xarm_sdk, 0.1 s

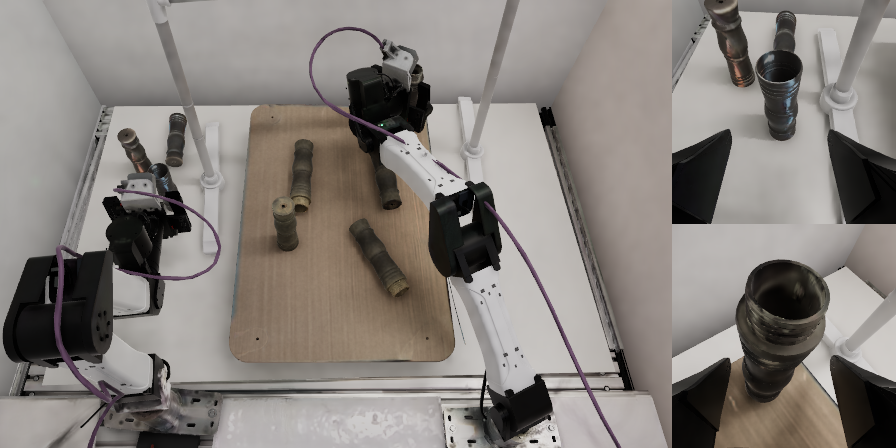R 626 -134 169, 80 -56 -21, -55 -83 14, 81. L 370 366 119, 97 17 -15, 17 -99 0, 78. Camera -141 -3 961, 50 1 -87, 5 -100 1
right.set_servo_cartesian([625.7, -133.9, 169.1, 146.7, -75.6, -0.9])
right.set_gripper_position(774)
left.set_servo_cartesian([370.4, 365.8, 119.4, -179.7, -81.1, 9.4])
left.set_gripper_position(742)

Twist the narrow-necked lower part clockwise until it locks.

right.set_servo_cartesian([631.3, -132.0, 198.4, 167.2, -80.4, -21.5])
right.set_gripper_position(821)
left.set_servo_cartesian([370.4, 365.8, 119.6, -179.7, -81.2, 9.4])
left.set_gripper_position(738)
